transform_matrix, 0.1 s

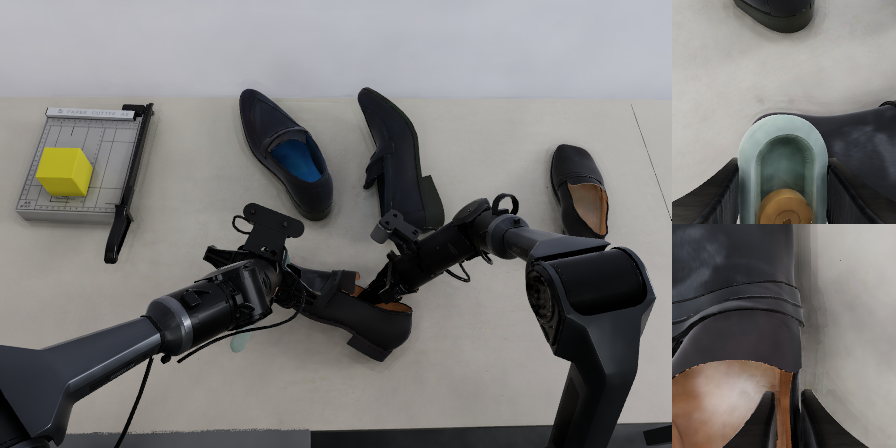R 289 -90 40, -22 71 -66, 63 -41 -65, 13. L 305 60 122, 51 -11 -86, -41 -91 -13, 42. Camera -11 3 859, 47 -5 -88, -4 -100 4
right matrix: 0.741 0.634 -0.222 0.289 0.566 -0.412 0.714 -0.090 0.361 -0.654 -0.665 0.040; gripper: 0.013
left matrix: 0.761 -0.406 0.505 0.305 -0.412 -0.905 -0.107 0.060 0.501 -0.126 -0.856 0.122; gripper: 0.042

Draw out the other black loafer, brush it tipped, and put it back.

right gripper: 0.000
left matrix: 0.754 -0.413 0.511 0.295 -0.408 -0.904 -0.127 0.050 0.514 -0.113 -0.850 0.136; gripper: 0.000
